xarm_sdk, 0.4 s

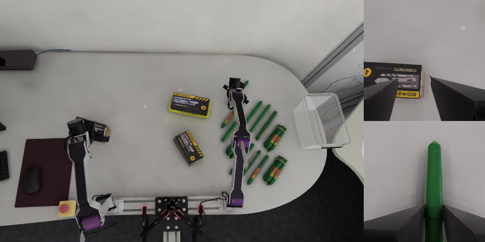R 621 -400 23, 48 -41 -78, -64 -77 2, 21. L 334 353 224, 58 2 -81, -17 -97 -15, 37. Camera -7 14 1301, 33 -6 -94, -2 -100 5
right.set_servo_cartesian([621.4, -400.1, 23.2, 178.8, -38.9, -39.0])
right.set_gripper_position(200)
left.set_servo_cartesian([334.1, 352.7, 223.8, -169.7, -34.1, -16.0])
left.set_gripper_position(357)

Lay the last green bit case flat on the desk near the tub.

right.set_servo_cartesian([625.7, -401.2, 20.3, 179.8, -39.9, -39.5])
right.set_gripper_position(0)
left.set_servo_cartesian([334.1, 352.7, 223.7, -169.8, -34.0, -15.9])
